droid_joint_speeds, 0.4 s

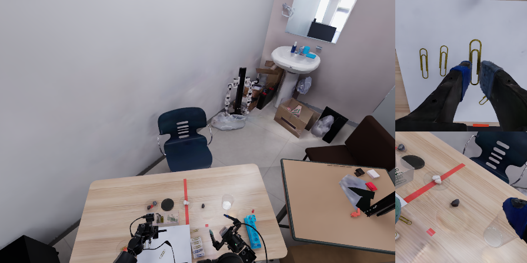R joints -42 31 12 112 2 23 17, 238 -155 226, 82 51 -24, 56 -77 29, 94. L joints -14 -38 34 88 -46 26 69, 259 191 70, 15 -2 -99, 2 -100 3, 8. Camera -83 -59 1281, 67 -4 -74, -9 -100 -3

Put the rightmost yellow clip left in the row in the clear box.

[0.00, 0.00, 0.00, 0.00, 0.00, 0.00, 0.00, 0.00, 0.01, 0.00, 0.00, 0.01, 0.00, 0.00, 0.00, 0.98]
